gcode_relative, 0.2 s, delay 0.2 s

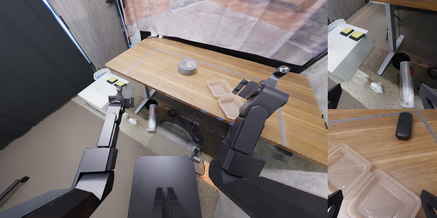R 501 -385 156, 61 -53 -59, -65 -76 0, 99. L 615 285 -34, 85 10 -52, 3 -99 -15, 100. Base. Camera 223 26 471, 52 -2 -85, -1 -100 2

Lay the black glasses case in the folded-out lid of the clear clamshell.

T2 G91 G1 X0.0 Y0.0 Z0.0 A0.0 B0.0 C0.0 S99.3
M100 (base) 10.0 -1.9 0.7
